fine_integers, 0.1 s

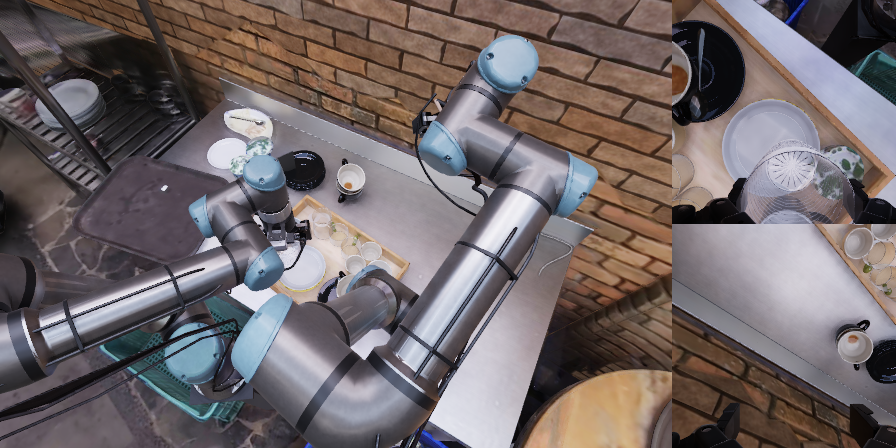R 373 -318 423, 49 -2 -87, 0 100 -2, 88. L 266 67 157, 0 1 -100, 1 100 1, 80. Camera -188 -47 1000, 51 -3 -86, -9 -100 -2
37293,-31776,42331,-98,26346,-263,8760,26571,6668,15744,88,31392,116,8014

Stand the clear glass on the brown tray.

37293,-31775,42330,-98,26346,-262,8760,26830,6821,16862,99,31379,80,3915
